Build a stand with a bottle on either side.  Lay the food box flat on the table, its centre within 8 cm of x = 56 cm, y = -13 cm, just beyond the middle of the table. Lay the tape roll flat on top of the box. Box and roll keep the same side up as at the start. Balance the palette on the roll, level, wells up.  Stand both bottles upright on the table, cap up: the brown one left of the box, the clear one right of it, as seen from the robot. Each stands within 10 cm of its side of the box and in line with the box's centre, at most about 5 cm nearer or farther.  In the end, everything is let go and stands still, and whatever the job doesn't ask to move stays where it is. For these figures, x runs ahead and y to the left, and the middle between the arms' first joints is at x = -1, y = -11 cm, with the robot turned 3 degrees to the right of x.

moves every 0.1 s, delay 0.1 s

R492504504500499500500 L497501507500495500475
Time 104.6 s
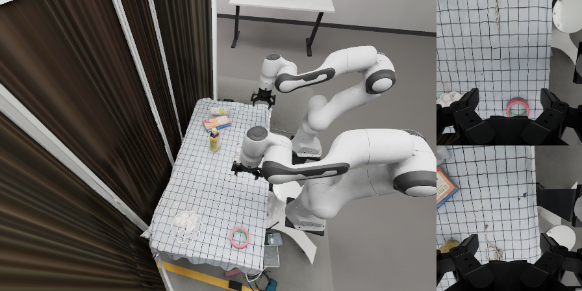C553 R566713485500600499596500473085e679628453 L531711362500600503597501476085e647628332

R485508508500497500500 L495502514500491500475
R470515515500494500500 L489504527500482500478
R458522522500491499500 L485507539500476500487
R444530530500489498500 L479510551500468499500
R434537535500487497500 L475512558500463498500
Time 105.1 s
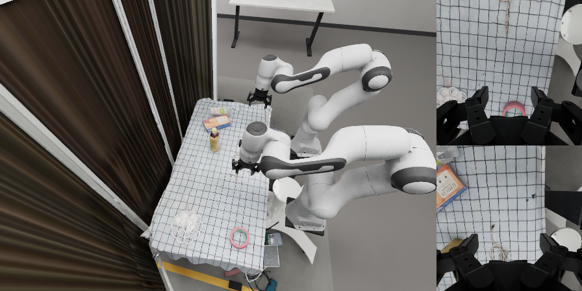C553 R557717489496600499598503479085e669625456 L529711371497600502600503497059e643626335

R427541538500485496500 L471513562501459497500
R423543539500484496500 L469514563501458497500
R420544539500484496500 L468514563501457497500
R419543539500484496500 L468514564501457497500
R419543538500485497500 L468513565502456497500
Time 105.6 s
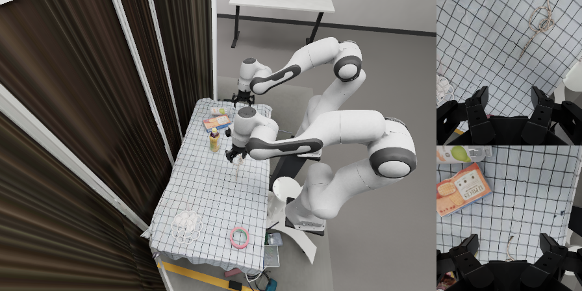C553 R535728501498600500600502494085e641621465 L522715391496600500591503542059e630622343

R418542537500485498500 L468513565502456497500
R418542536499485498500 L468513565502456497500
R418543536499485499500 L467514564501457497500
R418543537499485499500 L466514563501458498500
R419544539499485499500 L465514563500458498500
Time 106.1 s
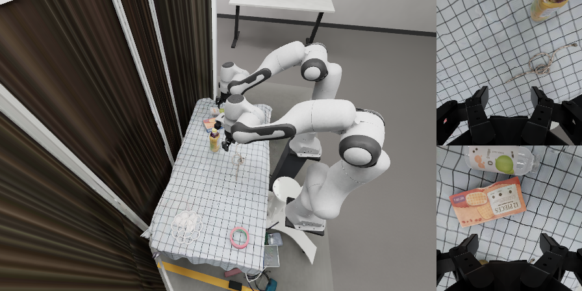C553 R508741514499600501599501512085e610629474 L513718414498600500555501583059e611621351

R421543539499485499500 L465514563501458498500
R424542537498486498500 L466514564501458498500
R432537532498487498500 L467515565501458497500
R439533527498489498500 L469515566500457497500
R453525520498491499500 L471515565500458496500
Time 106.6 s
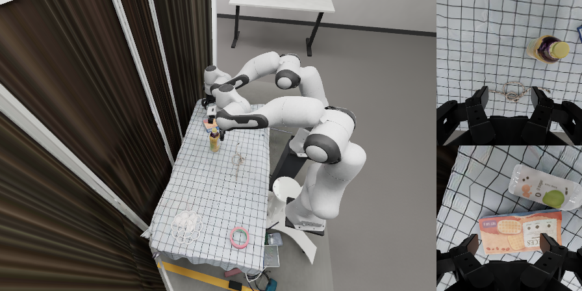C553 R484754527499600502596500528085e587647482 L503721437497600501505499600059e589625357

R464519514497493499500 L471515563499459496500
R477512508497496499500 L473514555499464496500
R486507504497497499500 L475513547498468497500
R492505502498498499500 L479511534498476497500
R495504500 L483508524498482498500
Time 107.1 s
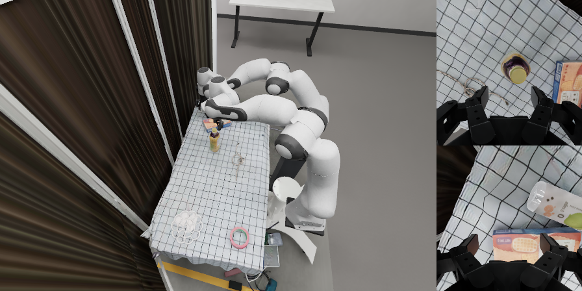C553 R474759532500600502594500534085e579659486 L496725458499600502460497592059e572635366

R497504499 L488506513497489498500
R498504499 L492504505497493499500
R499505499 L495503501497496499500
R499505499 L497502499497498499500
R499505499 L498502498497499499500
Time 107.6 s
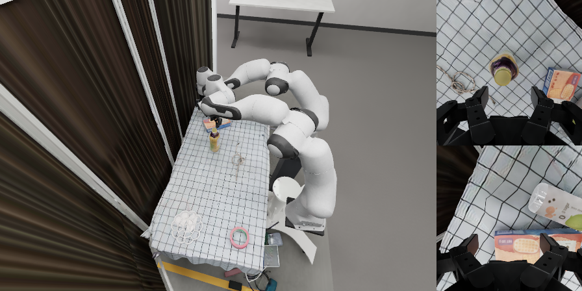C553 R473759532500600502594500534085e579660486 L492726463499600503449498586059e568639370

R499505499 L499503498497499499500
R499505499 L499504498497499499500
R499505499 L499504498497499499500
R500505499 L499504498497499499500
R499505499 L499504498497499499500
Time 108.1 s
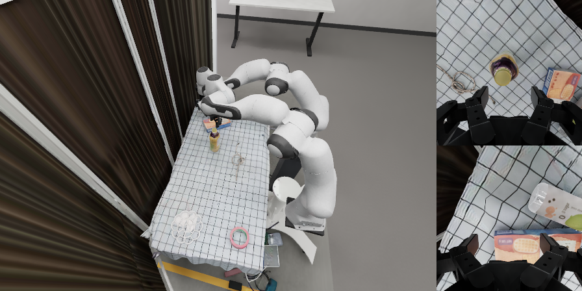C553 R473759532500600502594499534085e579660486 L492726463500600502449498586059e568640370

R499504499 L499504499
R499502499 L499503500
hold
hold
hold
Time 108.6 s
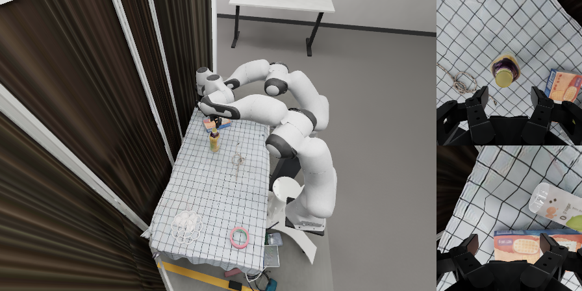C553 R473760532501600501594499535085e578661486 L492727462500600500449500586059e567641371

hold
hold
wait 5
R499509500 L499505495
R499519501 L498511490
R498530501 L498518489
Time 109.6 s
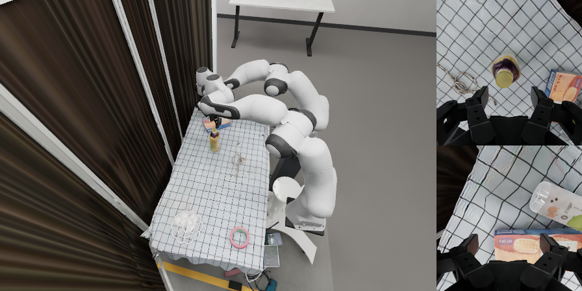C553 R473761532501600500594499535085e578662487 L492727462500600500448501586059e567641371

R496537502 L499523489
R495536502 L500527493
R495533503 L500528496
R495529503 L500526498503501502500
R495526502 L500522499503501502500
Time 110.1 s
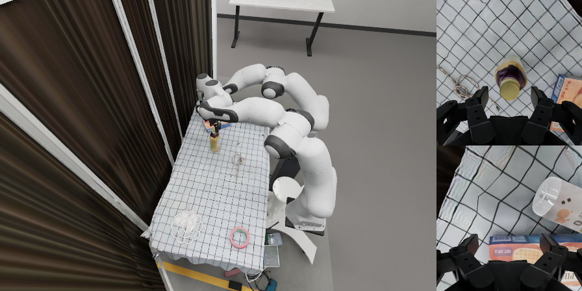C553 R474773531503600499594498535085e575667488 L491734459502600498448503585059e566642371

R496525502 L500514500503501502500
R496526502 L500508500502501502500
R499524502 L499503500502501502460
R501521502 L499502500502501502460
R505514502 L499492500502501502460
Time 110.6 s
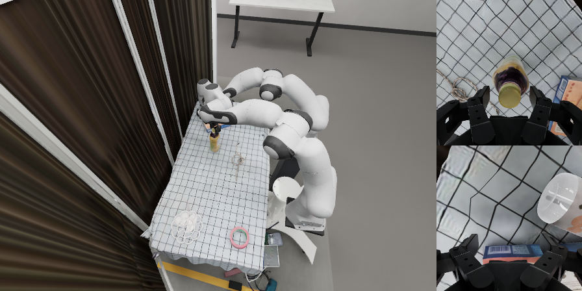C553 R474783531503600499594498535085e574672489 L492739459502600498448503585051e565642371

R509508502 L499482500502501502460
R512503502 L497470489502501502462
R515500501 L495460477502501502469
R514498499 L492459460502501501470
R512495497 L491462447502501501470
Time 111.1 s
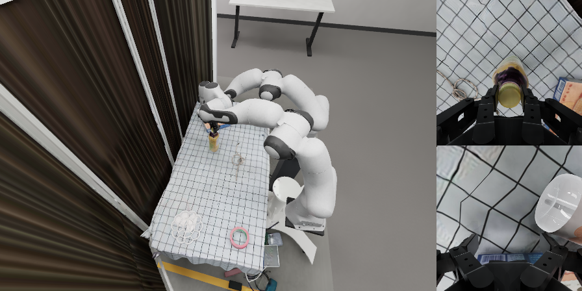C553 R476787533502600500594498535085e573673490 L490735457501600498448502585030e566641370

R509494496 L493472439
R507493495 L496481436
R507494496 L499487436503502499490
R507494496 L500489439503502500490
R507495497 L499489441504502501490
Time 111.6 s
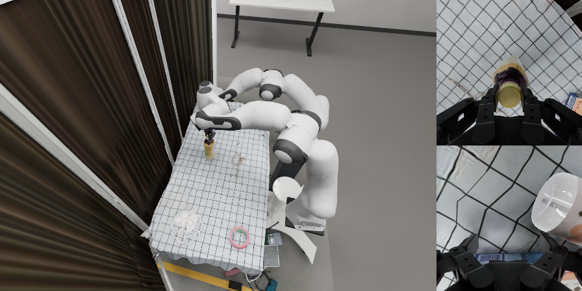C553 R477787533502600500594498535085e574672490 L483730436502600496447504585030e570635362

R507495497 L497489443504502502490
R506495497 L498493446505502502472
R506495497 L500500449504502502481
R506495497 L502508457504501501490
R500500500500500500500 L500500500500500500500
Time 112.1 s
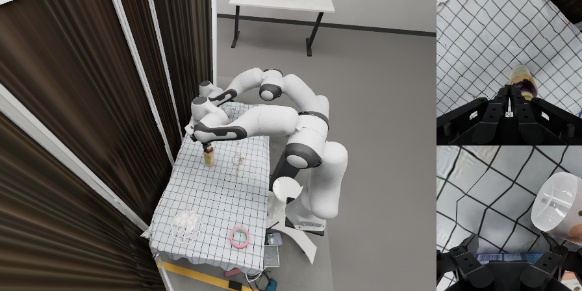C553 R477787533502600500594498535085e574672490 L478727416501600496448504585002e575631356

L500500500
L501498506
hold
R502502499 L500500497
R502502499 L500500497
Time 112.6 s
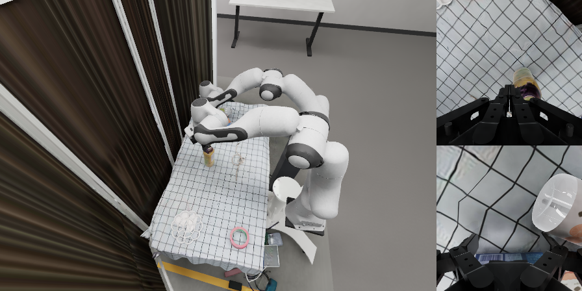C553 R476787533501600500594499535085e574672490 L478728415501600496448504585001e575630356

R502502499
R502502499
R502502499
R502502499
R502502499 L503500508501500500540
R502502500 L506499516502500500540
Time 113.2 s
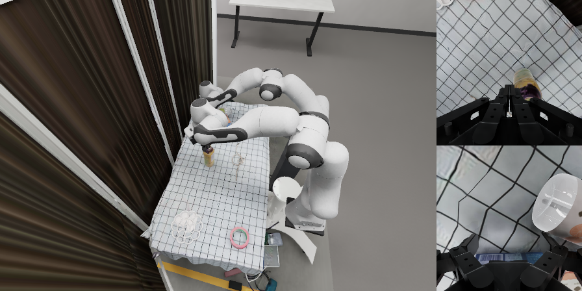C553 R476787533501600500594499535085e574672490 L478728414501600496447504585004e575630356

R502501500 L509499528503501500540
L511498539504500500540
L510498538504500501539
L507499534504499500530
L502500523504499500522
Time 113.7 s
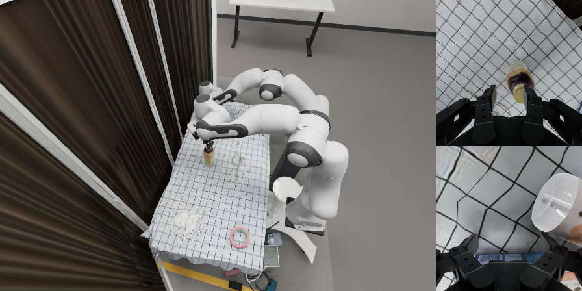C553 R477787533502600500594498535085e574672490 L482727423500600497449503586046e576630357

L498501515503499500514
L497502510503499500505
L497502509503499500500
L498502508503499500500
L498502508503499500500
L498502508503499500500
L498502508503499500500
L498502508503499500500
L498501508
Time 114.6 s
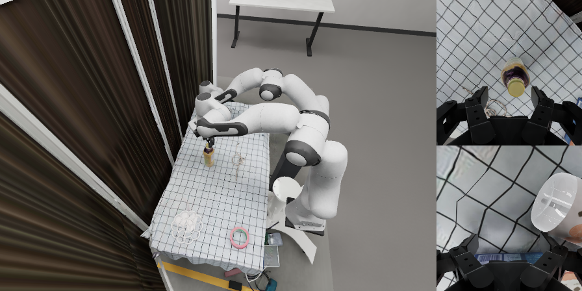C553 R477787533502600500594498535085e574672490 L482727425501600498449502586060e575631358

L498501506
L498501505
L499500504
L499500503
L499500503
L500500503
L500500503
L500500503
L500500503
L500500503
L500500502
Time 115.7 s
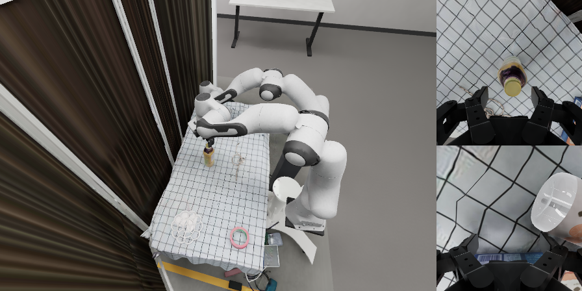C553 R477787533502600500594498535085e574672490 L482727426501600500448501586060e575631358

hold
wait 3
L501507501
L502515503
L503520503
L504524502
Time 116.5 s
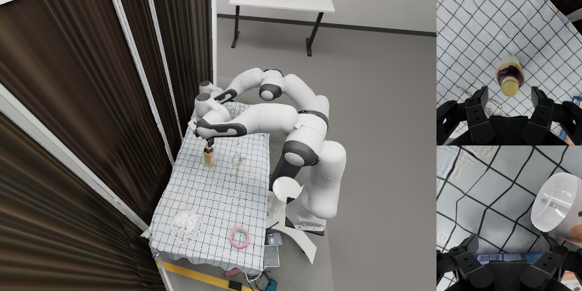C553 R477787533502600500594498535085e574672490 L482729428500600501448500586060e574632359

L503524499
L502523497
L501520495
L501518494
L500512494
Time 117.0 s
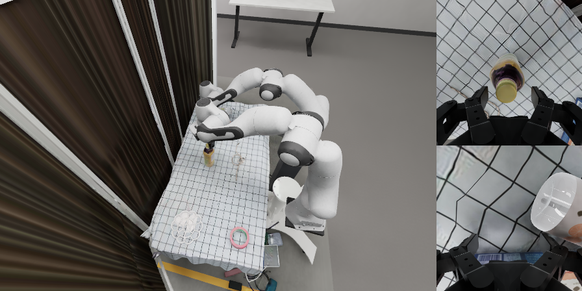C553 R477787533502600500594498535085e574672490 L482737429502600502448499585060e571633360

L500506494
L500502494498500502500
L500501493498500502500
L500500493497500502500
L500501493497501502500
L500501493497501502500
L500501493497501502500
L500501492497501502500
L500501492497501502500
L500500492497501502500
L500500492497501502500
L500500492497501502500
L500500492497501502460
